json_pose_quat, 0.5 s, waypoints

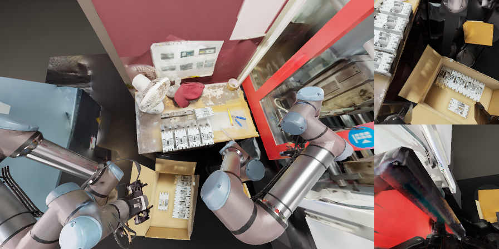R 85 -652 352, -56 -36 -74, -11 92 -37, 0. L -8 131 292, 6 -35 -93, -98 -18 0, 88. Camera 76 -3 974, 31 -14 -94, -17 -98 8
{"right": {"position": [0.085, -0.652, 0.352], "rotation": [0.298, -0.006, -0.934, 0.197], "gripper": 0.000}, "left": {"position": [-0.008, 0.131, 0.292], "rotation": [0.117, 0.755, -0.629, 0.140], "gripper": 0.088}}

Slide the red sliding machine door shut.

{"right": {"position": [0.046, -0.650, 0.351], "rotation": [0.308, -0.040, -0.931, 0.194]}}
